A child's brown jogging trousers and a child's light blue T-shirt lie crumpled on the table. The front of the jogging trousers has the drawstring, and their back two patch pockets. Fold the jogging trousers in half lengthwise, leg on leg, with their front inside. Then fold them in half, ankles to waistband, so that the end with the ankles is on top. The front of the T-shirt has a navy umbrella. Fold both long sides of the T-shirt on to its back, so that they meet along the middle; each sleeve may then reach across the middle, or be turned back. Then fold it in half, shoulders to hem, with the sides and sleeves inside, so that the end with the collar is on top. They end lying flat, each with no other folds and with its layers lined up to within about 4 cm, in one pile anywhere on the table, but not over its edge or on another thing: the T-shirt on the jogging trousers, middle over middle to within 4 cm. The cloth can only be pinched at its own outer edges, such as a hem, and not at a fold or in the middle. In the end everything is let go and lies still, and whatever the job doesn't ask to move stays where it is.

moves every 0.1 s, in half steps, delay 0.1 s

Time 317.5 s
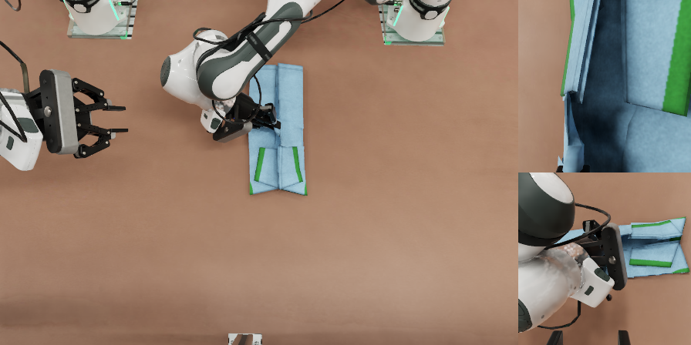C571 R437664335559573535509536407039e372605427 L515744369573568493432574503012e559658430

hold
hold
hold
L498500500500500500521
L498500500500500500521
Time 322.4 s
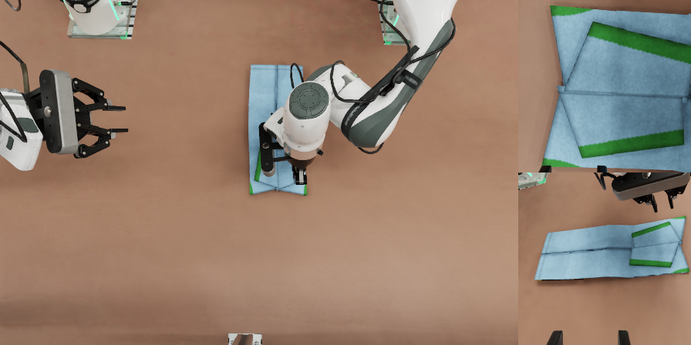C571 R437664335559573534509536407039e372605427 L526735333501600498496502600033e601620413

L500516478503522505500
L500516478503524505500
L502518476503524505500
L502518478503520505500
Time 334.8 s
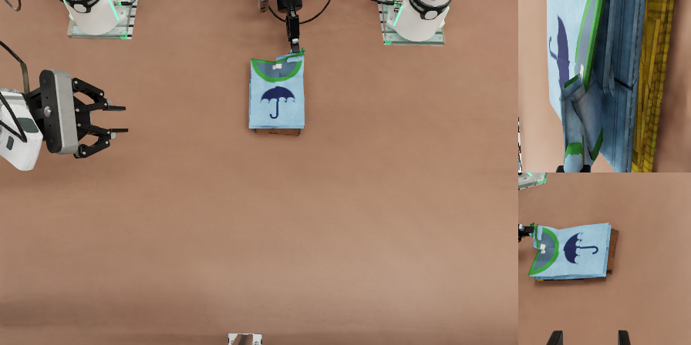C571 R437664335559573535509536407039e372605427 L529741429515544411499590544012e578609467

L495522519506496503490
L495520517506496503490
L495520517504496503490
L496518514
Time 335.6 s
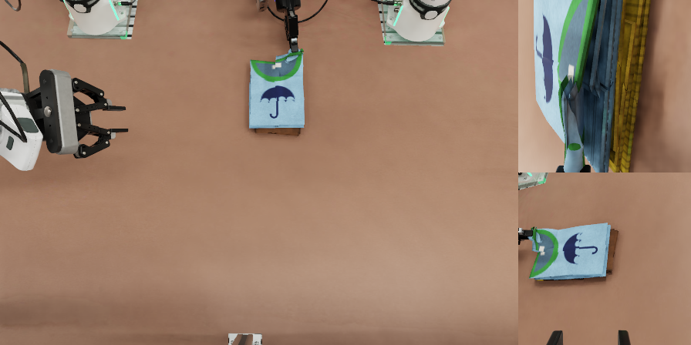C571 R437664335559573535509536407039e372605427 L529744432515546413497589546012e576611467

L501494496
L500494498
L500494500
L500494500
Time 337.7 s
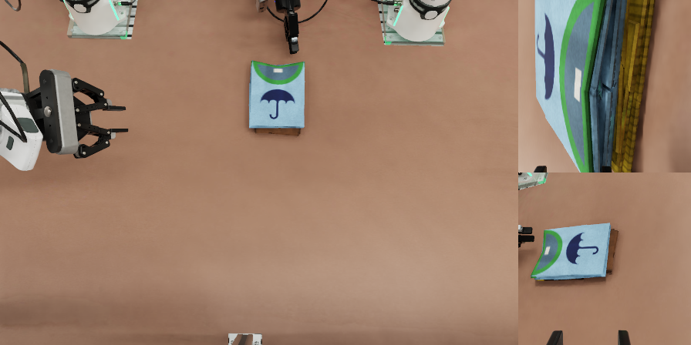C571 R437664335559573535509536407039e372605427 L529744431516546413497589546039e576610467

L491472543
L491440545502502500500
L488410537504504501500
L492386513506504499500
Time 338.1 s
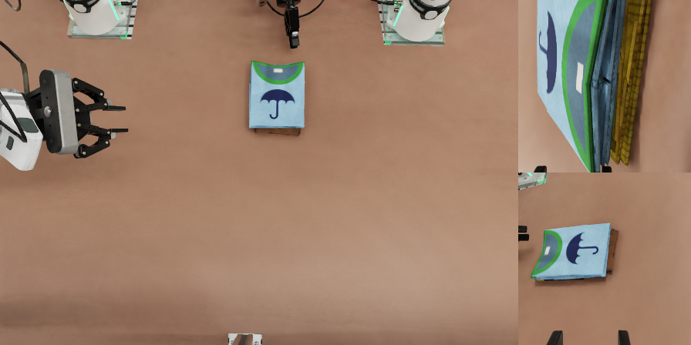C571 R437664335559573535509536407039e372605427 L528741436516547413496588547039e579608469

L499370492508502499500
L508366477508502499500
L513368470510502502500
L512410478508502501500
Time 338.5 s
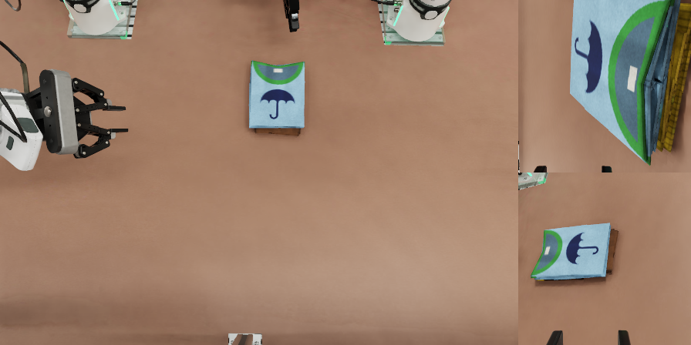C571 R437664335559573535509536407039e372605427 L527723436516550415496587550039e592600471

L508452487
L505486497
L500508502
L495516503
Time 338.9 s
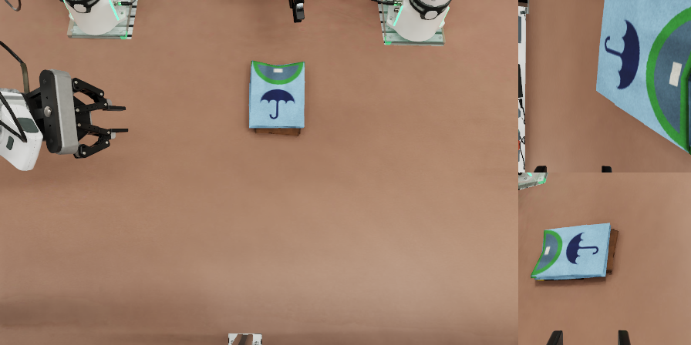C571 R437664335559573535509536407039e372605427 L529712434514552416494586551039e604595472

L494512501
L492508499
L492506499
L492502501
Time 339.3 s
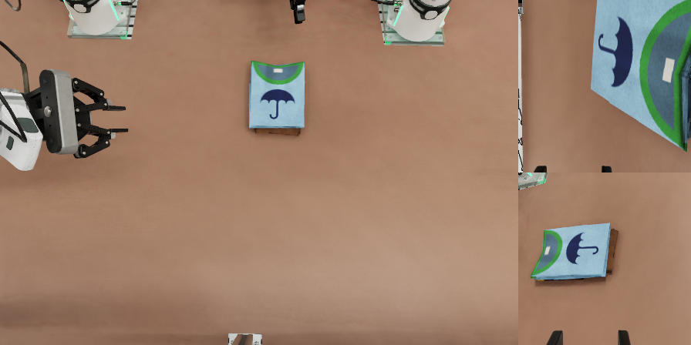C571 R437664335559573535509536407039e372605427 L530714434515552416496585552039e604595472

L490498500
L489496502
L492496501
L496496499
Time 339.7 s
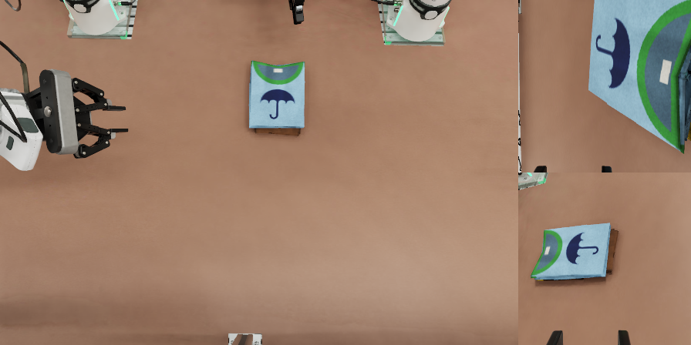C571 R437664335559573535509536407039e372605427 L529714434515553416496585553039e603595472

hold
hold
L502498498
hold
hold
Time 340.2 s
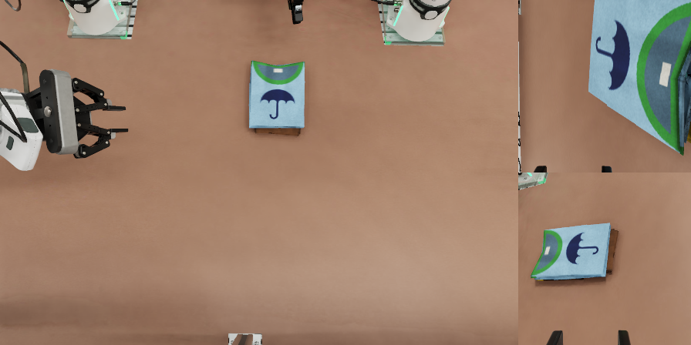C571 R437664335559573535509536407039e372605427 L528714434515553416496585553039e603595472

hold
hold
hold
hold
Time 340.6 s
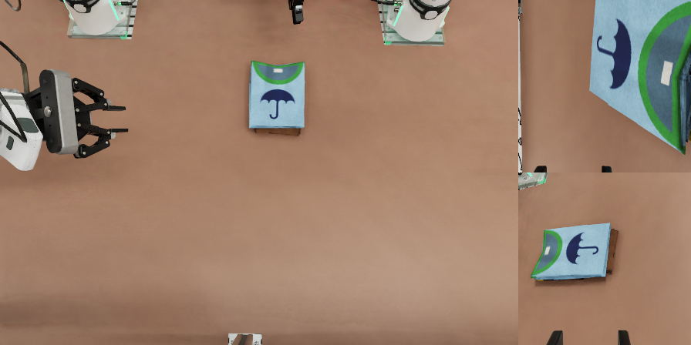C571 R437664335559573535509536407039e372605427 L529714434515553416496585553039e603595472

hold
hold
hold
hold
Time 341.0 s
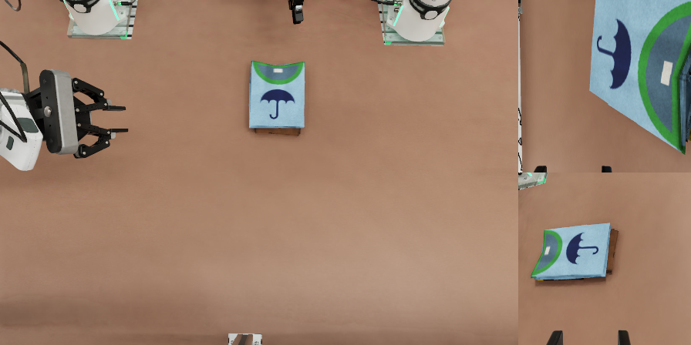C571 R437664335559573535509536407039e372605427 L529714434515553416496585553039e603595472

hold
hold
hold
hold
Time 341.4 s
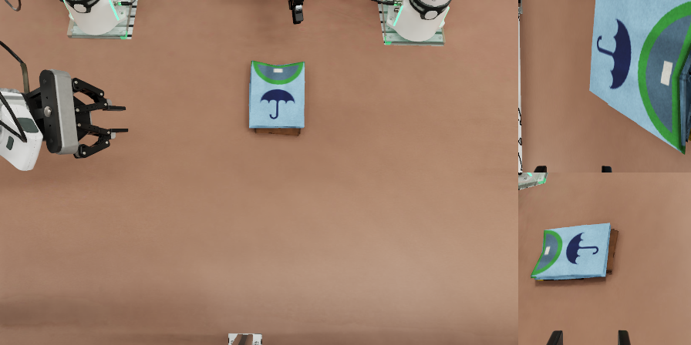C571 R437664335559573535509536407039e372605427 L529714434515553416496585553039e603595472

done
